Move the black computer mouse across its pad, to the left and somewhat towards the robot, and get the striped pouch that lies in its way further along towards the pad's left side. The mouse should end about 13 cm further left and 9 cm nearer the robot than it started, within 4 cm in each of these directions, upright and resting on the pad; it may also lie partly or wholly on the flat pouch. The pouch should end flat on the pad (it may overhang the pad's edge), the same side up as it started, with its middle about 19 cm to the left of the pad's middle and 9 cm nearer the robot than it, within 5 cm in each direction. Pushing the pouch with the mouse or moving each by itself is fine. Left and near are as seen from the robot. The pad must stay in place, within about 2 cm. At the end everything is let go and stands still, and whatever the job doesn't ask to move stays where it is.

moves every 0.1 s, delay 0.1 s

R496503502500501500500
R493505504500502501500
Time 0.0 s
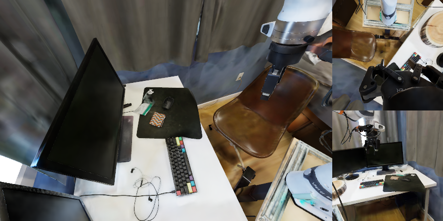C552 R588582331518597485436500423083e668512266

R482513510501505502500
R472520516502509504500
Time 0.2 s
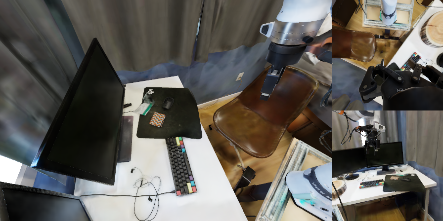C552 R587583331518597485436500423083e667511267

R459530522502513506500
R450538527502516507500
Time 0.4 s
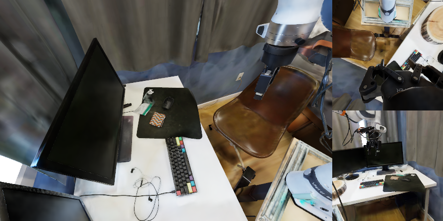C552 R582586335515598487432500426083e665511269

R439547533503519508500
R432553537503521509500
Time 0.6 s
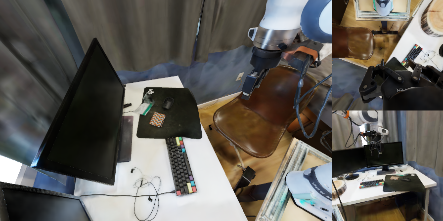C552 R574593339509599488427499432083e661511273

R423559542503524510460
R417562546503526510460
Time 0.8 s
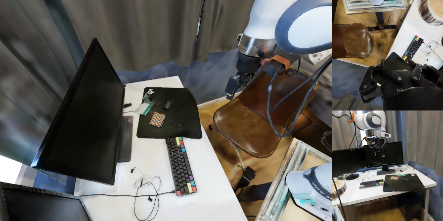C552 R564601345503599490420496440080e655511278

R410564551503528511460
R405565554503529512460
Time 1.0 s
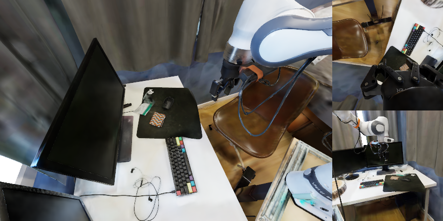C552 R553611352496600493413493451061e647512285

R402567556503529512460
R400570556503529513460
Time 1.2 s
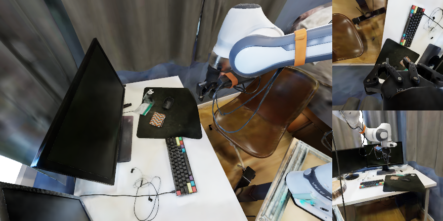C552 R540620360489599497408489463042e638516293

R400571556503529512460
R401572555504528512466
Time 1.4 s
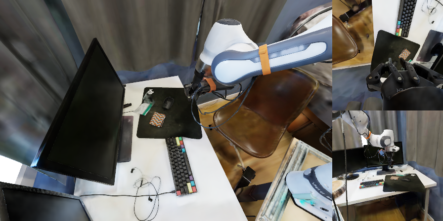C552 R527631368482598501404483477023e629522301

R406571553504526511476
R411570553505525510485
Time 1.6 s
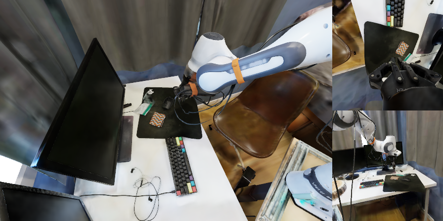C552 R514641375476597506403477489005e619530308

R419565550505522509495
R425561547505520508500
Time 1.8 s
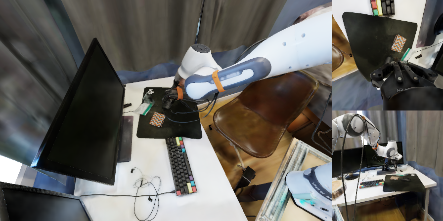C552 R503651381472596510404472500000e610540313

R435552541505517507500
R443545537505515506500
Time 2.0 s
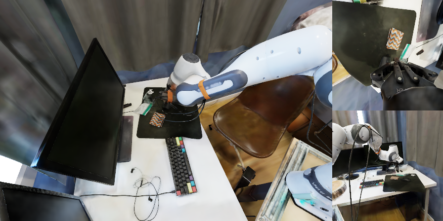C552 R495660386470594514405469509000e603550316

R456534529504511504500
R466525523504508503500
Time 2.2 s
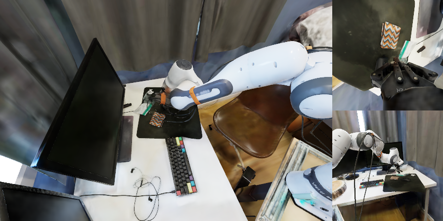C552 R489666390469593517407466514000e598558317

R477515517503505502500
R485508512502503501500
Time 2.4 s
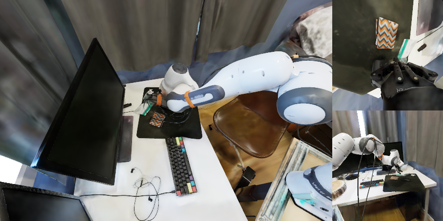C552 R485669392468593519408465516000e596564318

R491503509
R495501507
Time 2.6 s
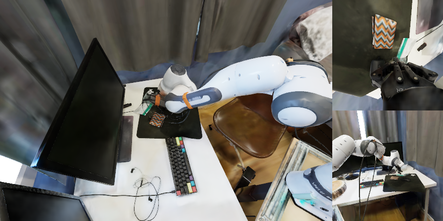C552 R484669393467592520408464516000e595566318

R497501505
R498502504
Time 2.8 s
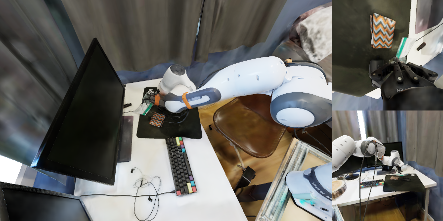C552 R483669394467592520408464516000e595567318

R499503502
R500503501
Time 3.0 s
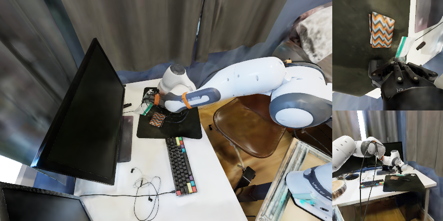C552 R483669395467592520409463517000e595567318

R500502500
hold
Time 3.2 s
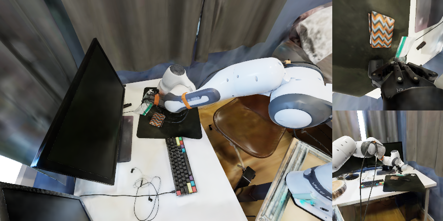C552 R483669395467592521409463517000e595568318

hold
hold
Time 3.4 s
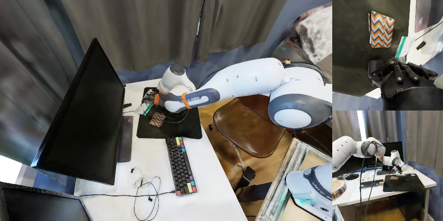C552 R483669395467592521409463517000e595568318

R501501499
R501501499
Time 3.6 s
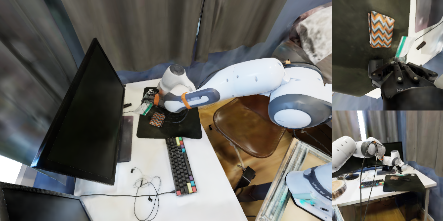C552 R483669395467592521408464517000e594568318

hold
hold
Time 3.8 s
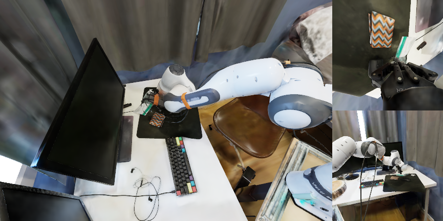C552 R483669394468592521408464517000e594568318

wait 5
R501505500
R503509499499500499500
R505518498498501497500
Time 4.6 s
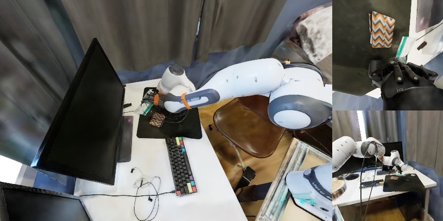C552 R483670394469593521408465517000e594568318

R507525497498501496500
R507528498498501496500
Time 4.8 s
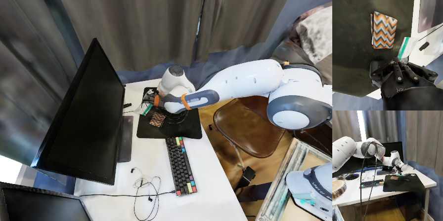C552 R484673394471594519407467518000e594570318

R506529498498501497500
R503523499
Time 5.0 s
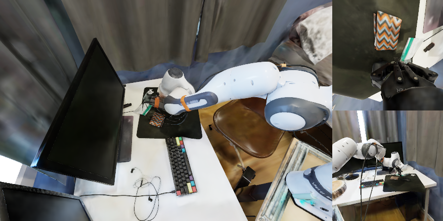C552 R486678393473594518407469519000e593572318

R501517499
R499510500
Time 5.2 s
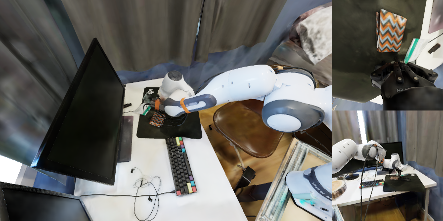C552 R487682393474595518406470520000e593574319

R498507501
R498505501
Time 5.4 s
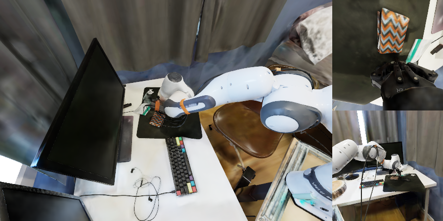C552 R487683393474595518406471520000e593575319

R498505501
R499504501
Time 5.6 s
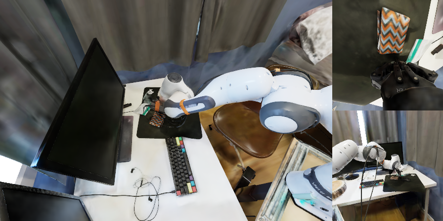C552 R486683393474595518406471520000e593575319

R499505501
R499505501
R499505501
R499505501
R499505501
R499505500
R499505500
R499505500
R499504500
R499504500
R499504500
R499504500
R499504500
R499504500
R499499500
R499494500
R499494500
R499495500
R499495500
R499495500
R499495500
R500495500
R500495500
R500495500
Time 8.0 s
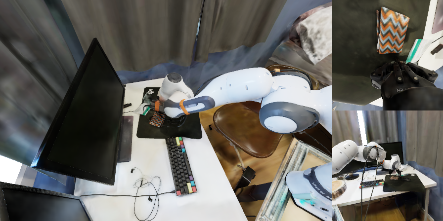C552 R486683393473595518407470519000e593575319

R500496500
R500496500
R500496500
R500496499
R501496499
R501496499
R501496499
R501496499
R501496499
R501496499
R501497497
R501497495
R501497490
R501498484
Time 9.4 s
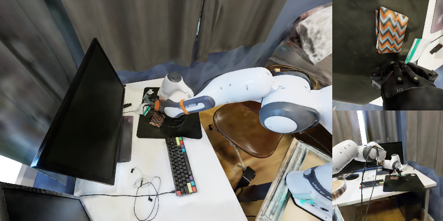C552 R486682393473595518407470519000e592575319

R502499477
R503499471
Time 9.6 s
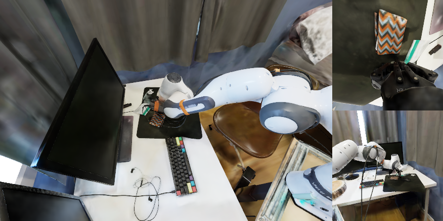C552 R484682391473594518407469519000e592575318

R505499466
R507498463
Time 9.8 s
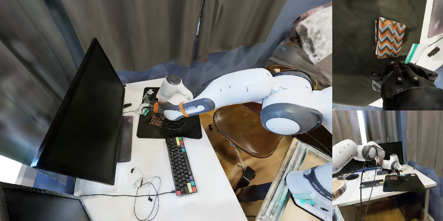C552 R483683387472594518407469519000e591573316

R508498460
R509498459
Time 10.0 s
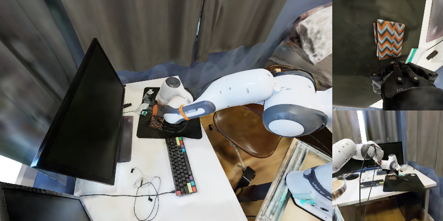C552 R483683382472594518407469519000e591571314

R510498459
R510498459
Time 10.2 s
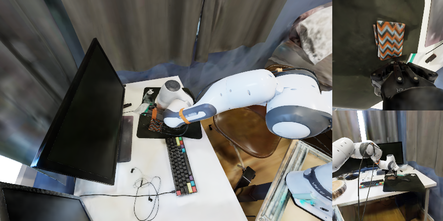C552 R482683377472594518407469519000e590569311

R510498462
R510498464
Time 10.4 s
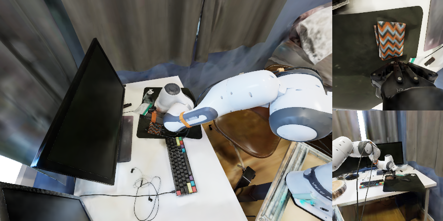C552 R482683372472594518407469520000e590567309

R510497469
R510497473
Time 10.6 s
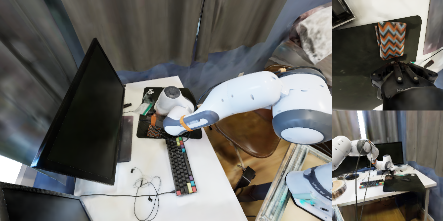C552 R482683367472594518407469520000e589565307

R510497479
R510497484
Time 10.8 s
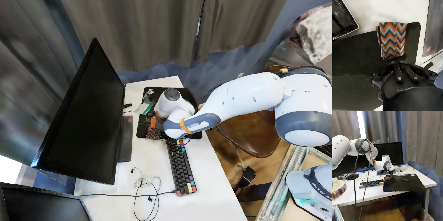C552 R482683364473594518407469520000e589564305

R510488491
R509480496
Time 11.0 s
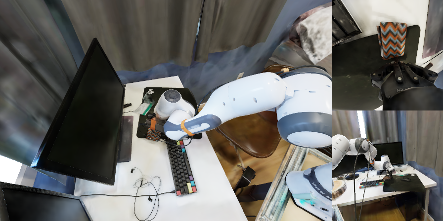C552 R482683363473594518407469520000e589563304

R509472499
R509467499
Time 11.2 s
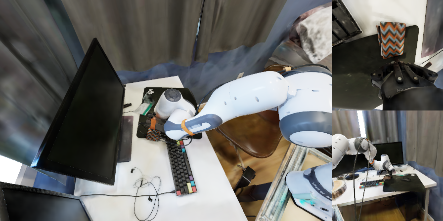C552 R482679364472594519407468520000e590561304

R510476496
R511485494498499497500
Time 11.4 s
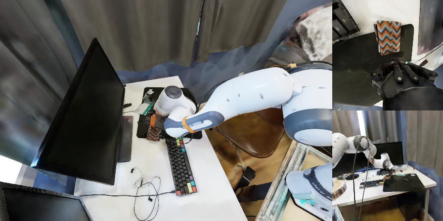C552 R482675365471594519408467520000e591559304

R512495493498499497500
R511500493498499497500
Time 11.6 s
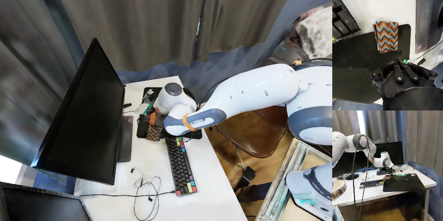C552 R482673365471594519408468521000e591558304

R510502493498499497500
R509501493499499497500
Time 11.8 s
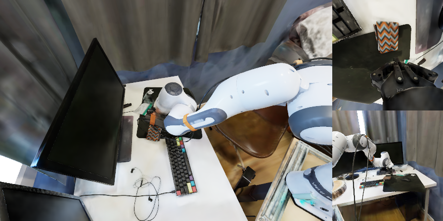C552 R482673365472594519408468521000e592557304

R509500494499499497500
R508500494499499497500
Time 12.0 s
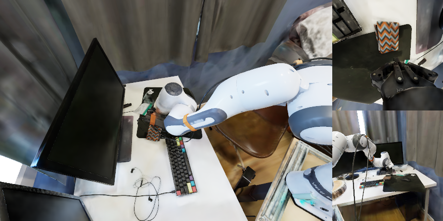C552 R483673365472594519407468521000e592557304

R508500494
R508500494
R508499494
R508499494
R508499494
R508499494
R508499494
R507499494
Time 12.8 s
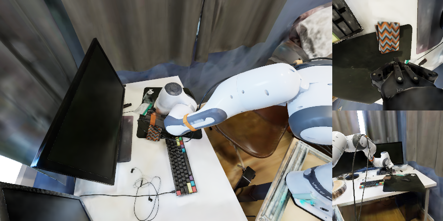C552 R483674364473595518407469521000e592557303

R505499495
R503499497
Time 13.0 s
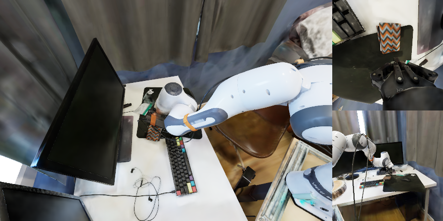C552 R484673363474595518407470521000e592556303

R502500499
hold
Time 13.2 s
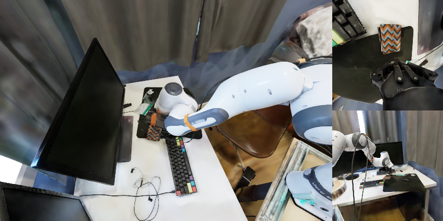C552 R484673363474595517407471521000e592556303

hold
hold
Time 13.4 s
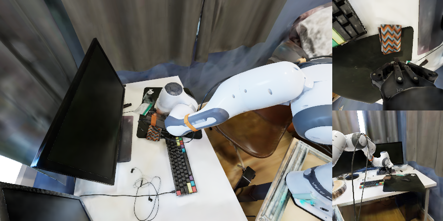C552 R485673363474595517407471521000e592556303

hold
R499500502
